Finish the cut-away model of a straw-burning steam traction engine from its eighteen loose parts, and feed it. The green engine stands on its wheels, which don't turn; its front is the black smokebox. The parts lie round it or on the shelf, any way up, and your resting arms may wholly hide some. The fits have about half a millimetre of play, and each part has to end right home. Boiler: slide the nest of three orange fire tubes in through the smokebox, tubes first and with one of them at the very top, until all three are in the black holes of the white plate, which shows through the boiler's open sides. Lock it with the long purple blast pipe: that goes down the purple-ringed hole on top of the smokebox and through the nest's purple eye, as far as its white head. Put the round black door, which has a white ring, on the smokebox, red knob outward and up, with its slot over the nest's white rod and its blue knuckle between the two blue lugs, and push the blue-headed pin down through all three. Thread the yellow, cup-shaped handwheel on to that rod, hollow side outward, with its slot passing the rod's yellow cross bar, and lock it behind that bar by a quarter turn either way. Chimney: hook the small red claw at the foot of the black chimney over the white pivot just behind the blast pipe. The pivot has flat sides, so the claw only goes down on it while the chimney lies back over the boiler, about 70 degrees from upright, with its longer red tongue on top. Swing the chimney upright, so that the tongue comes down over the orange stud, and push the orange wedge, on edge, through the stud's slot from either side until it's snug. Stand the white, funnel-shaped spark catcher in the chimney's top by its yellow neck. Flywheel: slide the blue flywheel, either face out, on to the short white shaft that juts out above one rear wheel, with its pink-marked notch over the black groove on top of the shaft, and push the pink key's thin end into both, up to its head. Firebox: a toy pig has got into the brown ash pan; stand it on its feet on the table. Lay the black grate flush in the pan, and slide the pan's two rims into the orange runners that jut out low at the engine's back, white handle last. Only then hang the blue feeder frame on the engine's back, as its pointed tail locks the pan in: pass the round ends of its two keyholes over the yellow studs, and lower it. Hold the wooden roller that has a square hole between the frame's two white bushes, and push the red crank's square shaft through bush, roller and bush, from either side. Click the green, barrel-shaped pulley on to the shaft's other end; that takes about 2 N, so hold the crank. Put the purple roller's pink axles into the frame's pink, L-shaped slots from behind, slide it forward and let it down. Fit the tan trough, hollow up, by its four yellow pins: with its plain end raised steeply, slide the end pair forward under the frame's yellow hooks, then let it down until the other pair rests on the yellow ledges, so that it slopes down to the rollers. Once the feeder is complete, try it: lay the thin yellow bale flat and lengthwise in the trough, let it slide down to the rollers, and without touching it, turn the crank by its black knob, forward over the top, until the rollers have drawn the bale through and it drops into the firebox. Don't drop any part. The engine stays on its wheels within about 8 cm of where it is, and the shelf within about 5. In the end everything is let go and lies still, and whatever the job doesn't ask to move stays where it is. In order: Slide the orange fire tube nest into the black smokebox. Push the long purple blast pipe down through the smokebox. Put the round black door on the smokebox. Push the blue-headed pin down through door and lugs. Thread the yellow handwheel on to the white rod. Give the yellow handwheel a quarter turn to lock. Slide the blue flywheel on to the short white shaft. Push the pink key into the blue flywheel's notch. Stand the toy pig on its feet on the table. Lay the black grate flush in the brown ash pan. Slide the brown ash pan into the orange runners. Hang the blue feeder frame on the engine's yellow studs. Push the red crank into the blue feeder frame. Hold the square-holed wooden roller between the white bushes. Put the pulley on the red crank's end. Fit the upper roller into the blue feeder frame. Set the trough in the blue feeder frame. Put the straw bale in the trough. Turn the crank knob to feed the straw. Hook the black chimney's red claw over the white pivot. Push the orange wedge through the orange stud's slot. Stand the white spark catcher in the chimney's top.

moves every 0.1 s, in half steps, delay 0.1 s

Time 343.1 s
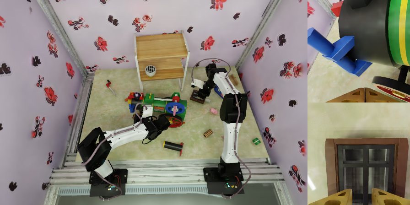C558 R573728407476597509540501591017 L473701358453542578584549524000

R514454496506504503500
R508460498506502503500
R500474496
R494492497
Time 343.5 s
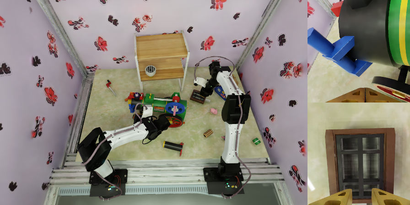C558 R575721407477596513542498591017 L473701358453542578584549524000

R494504497
R495508499
R495508499
R495506499
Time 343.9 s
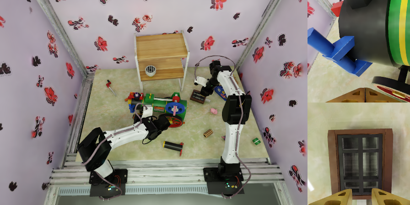C558 R575721407476596513542498591017 L473701358453542578584549524000

R495506499
R497508499
R497508499
R499508498
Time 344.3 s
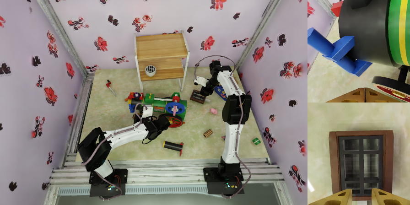C558 R575721407475596513542499591017 L473701358453542578584549524000

R499508498
R499508498
R499508498
R499508498
R500506500
R500506500
R498504501
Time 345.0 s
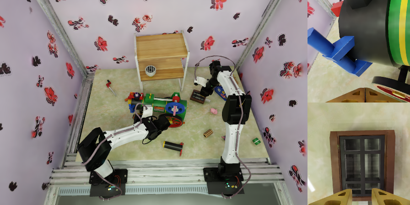C558 R575721407475596512542499591017 L473701358453542578584549524000

R498504501
R501500497495510503500
R501496495491522505500
R506490494488536507500
R512484493484548509500
R517478493482556513500
R519470493482560513500
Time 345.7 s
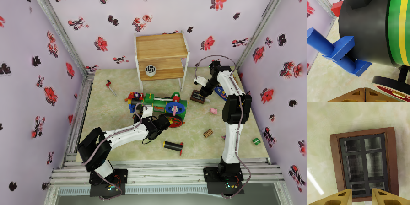C558 R575721405474596510555506583017 L473701358453542578584549524000

R521464497484562512521
R519460501487562513521
R517458502487562513511
R520454502487562513500
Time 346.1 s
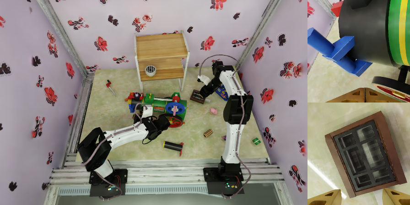C558 R577720404472596509574516565038 L473701358453542578584549524000

R520450502488562512500
R520450502488562512500
R519454501487562513500
R519450501488562512500
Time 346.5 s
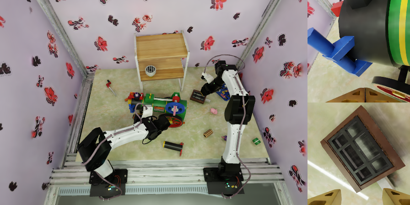C558 R579718404470595508588524542038 L473701358453542578584549524000

R520448502489562513500
R520448502488562512500
R520446502489562513500
R518444503491562512500
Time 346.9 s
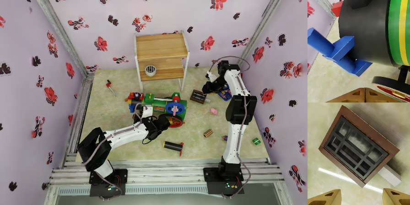C558 R581717403467594509594531515038 L473701358453542578584549524000

R519448501491562512500
R519446501490562511500
R521448499490562511500
R521454499488560512500
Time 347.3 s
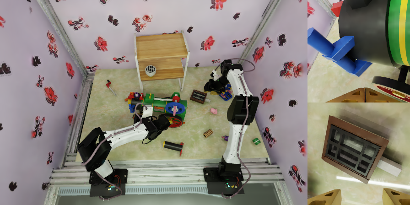C558 R583715403465593511593536488038 L473701358453542578584549524000

R520458498487560513500
R521460497487560513500
R520462495487560513500
R519464493487560513500
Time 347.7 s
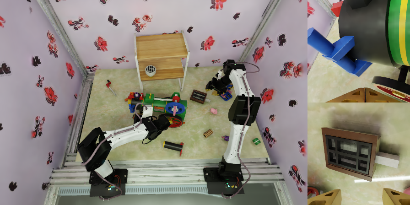C558 R585714404463592512584538462038 L473701358453542578584549524000

R519466493487560513500
R519470496487560513500
R519472501489560513500
R521474504489560513500
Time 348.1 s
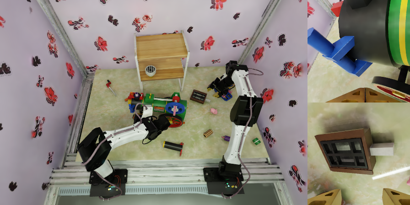C558 R587714401461591511569537438038 L473701358453542578584549524000

R522476506489560513500
R523476507490560511500
R522478506488560512500
R520478507488560512500
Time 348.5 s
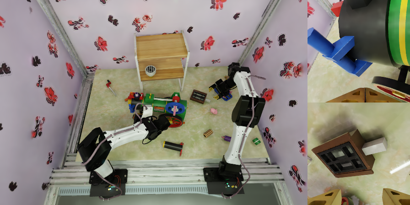C558 R588716400459590512548533419038 L473701358453542578584549524000

R521478508489560513500
R523480507489560513500
R522482506488560512500
R523484507488558512500
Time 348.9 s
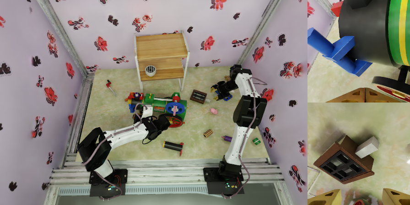C558 R590718399457589514524526406038 L473701358453542578584549524000

R520484507488558512500
R523486507488558512500
R522486506487558513500
R523486507487558513500
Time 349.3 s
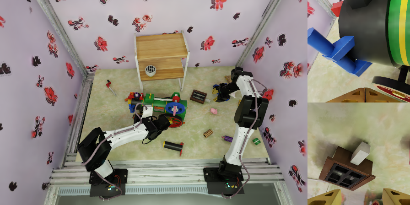C558 R592720398455588515499516401038 L473701358453542578584549524000

R523486507487558513500
R520486507488554512500
R518482508493544509500
R517480506495538508500
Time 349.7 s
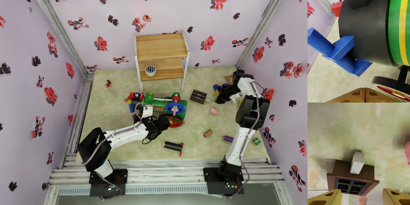C558 R594723398454587516476506403038 L473701358453542578584549524000

R516480504494534506500
R517482502494532506500
R517482502496528505500
R514478501499522503500
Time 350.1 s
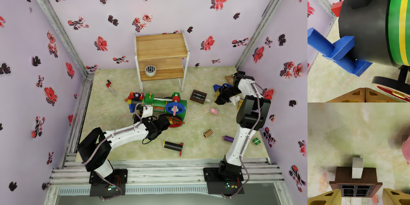C558 R594725397453587517465499406038 L473701358453542578584549524000

R512474505503516501500
R511470507504512500500
R511470507506510499500
R511472507506508499500
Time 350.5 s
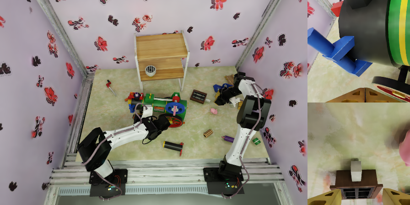C558 R595725397453586518461498408038 L473701358453542578584549524000

R510474506505506497500
R506484503
R504496502
hold
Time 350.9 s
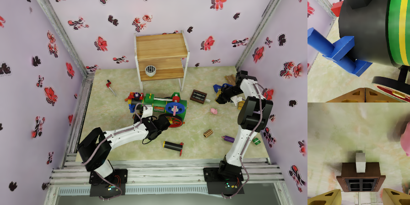C558 R596721397454586521458500409038 L473701358453542578584549524000

hold
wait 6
R490514515510500508500
R481526530517500518500
R468544524514500520500
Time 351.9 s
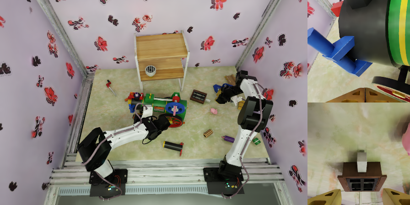C558 R596721400453585525458503409038 L473701358453542578584549524000

R461556509505500520500
R459560501497498518500
R462554499495498515500
R468548498494498513500
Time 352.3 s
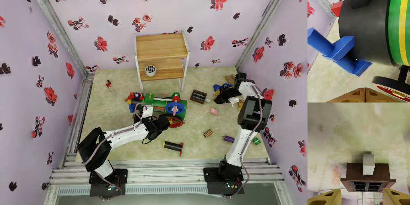C558 R594725401450582528457505410038 L473701358453542578584549524000

R470544492493498511500
R472538491493498511500
R472536488492498510500
R474536487492496510500
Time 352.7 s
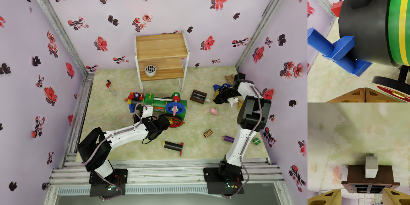C558 R593726402449581529457505410038 L473701358453542578584549524000

R474536487492496510500
R472540491493496509500
R476536495494498506500
R481524504
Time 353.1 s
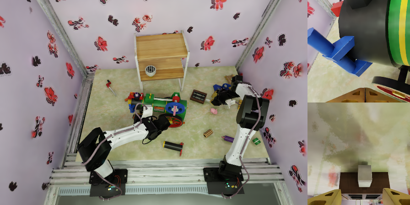C558 R590732400446580525458500409038 L473701358453542578584549524000

R491510508
R492510507
R491512505
R490518503
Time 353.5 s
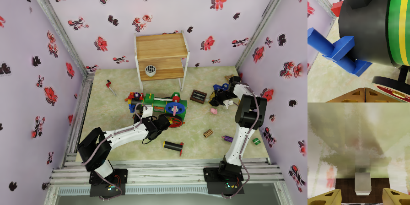C558 R588733402446580526458501409038 L473701358453542578584549524000

R488520503
R492516502
R497510502
R500506500
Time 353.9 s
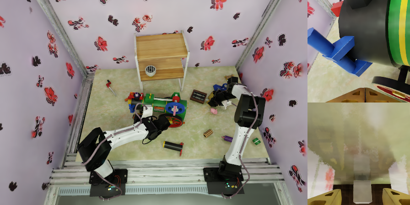C558 R587735402445580525458500409038 L473701358453542578584549524000

R500504500
R499504498
R499504498
R499504498
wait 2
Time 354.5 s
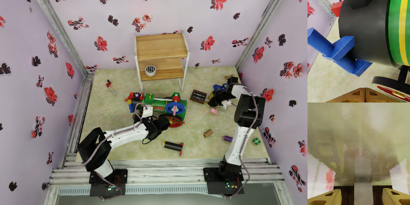C558 R587736402445580526458500409038 L473701358453542578584549524000

R500500500500500500463
R500500500500500500463
R500500500500500500483
R500500500500500500487
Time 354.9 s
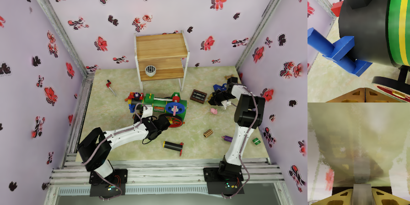C558 R587736402445580525458500409014 L473701358453542578584549524000

R500500500500500500487
R500500500500500500487
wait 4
R496480486496498500490 L508502493497508506500
R494462471489496502490 L513504487493514511500
R491442450494490501490 L518506475488522519500
R492424431499484498490 L524508465485528523500
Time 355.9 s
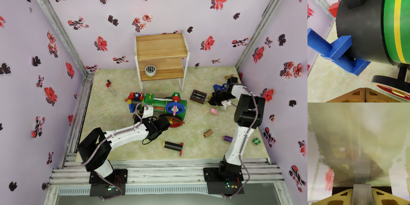C558 R586735401444580523458498409014 L474702357454542578582553519000

R493418430502484496490 L520506467487526522500
R492420423510480497490 L519502470488524519500
R491432422513478495490 L519500470488526519500
R489448418511478496490 L519500470488524519500
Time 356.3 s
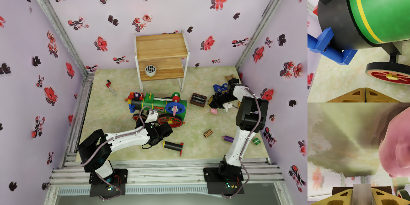C558 R583730389443580518465496406014 L478704353460542581577563505000

R488464417511476496490 L523502468486526520500
R491474417515476494490 L526504469484528521500
R491478426516478495490 L522504471485526518500
R486482434516480495490 L524506470485526518500
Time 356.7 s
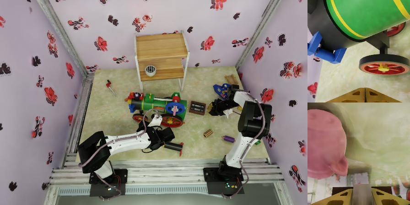C558 R580730374442581511475494403014 L483704349467543584570571492000

R481486444516480495490 L528506469485528518500
R479486452516482495490 L528506472484526516500
R475484466514486496490 L532508472483528519500
R472482477514488496490 L538510470481532523500
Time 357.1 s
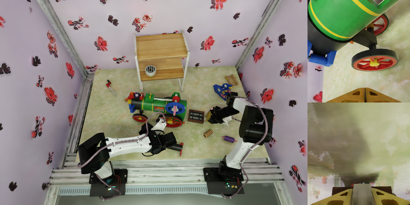C558 R577733364441580506481494402014 L487705345473545585561576479000

R482478492514492496490 L549510469479536524500
R494476501514494496490 L558510468479538527500
R503472510514498496490 L565510473479540527500
R505472509512498497490 L575510477477540528500
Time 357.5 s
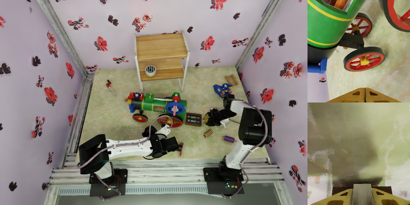C558 R574733362441580505484495401014 L493706341481549585545581463000

R505472509512498497490 L578514479478540529500
R504472507512498497490 L581516480476542530500
R504476507510498497490 L583516484476542530500
R504486502505498497490 L586514484476542530500
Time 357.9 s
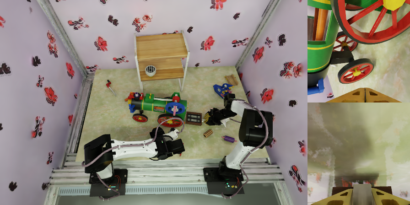C558 R574730363441581509484499401014 L503707338489554583524583449000

R502496499 L590514487476542530500
L591516486476544530500
L589518489474544531500
L588520492475544533500
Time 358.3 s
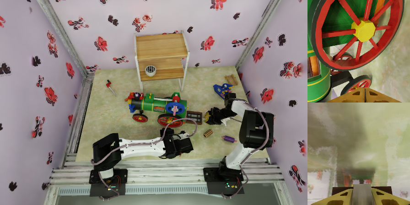C558 R574730363442581510484501401014 L516708338495561579501579439000

L591520493474544534500
L588522492475542536500
L584522492473542537500
L569524492474540539500
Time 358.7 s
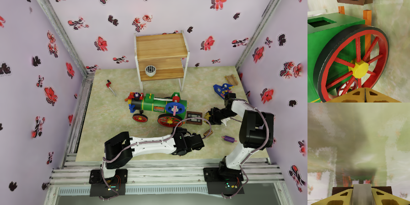C558 R574730362442581509485500401014 L531709339502567574480573435000

L548524490476532535500
L534522491481526527500
R500498504 L528520493484518521500
R500498504 L526516494488514514500
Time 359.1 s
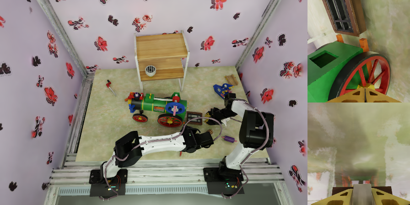C558 R574730362442581509485500401014 L540709339503571570463566435000

R500498504 L524516497490512511500
R500498504 L519516496490510511500
L517516497489508509500
L520516498491508508500
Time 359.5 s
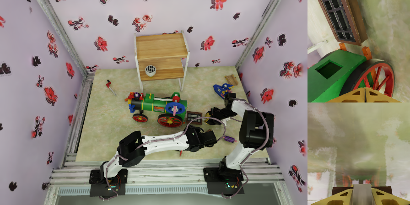C558 R574730363442581509485500401014 L544709340505572569459565436000

L517516497491508508500
L515516498491506508500
L510518497490506506500
L505518497490504506500
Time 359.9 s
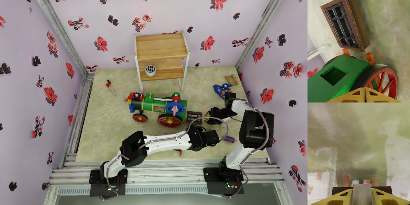C558 R574730363442581509485500401014 L546709340506572569458564436000

L500520496491504505500
L500518496491502505500
L501518495491502505500
L500518496491502505500
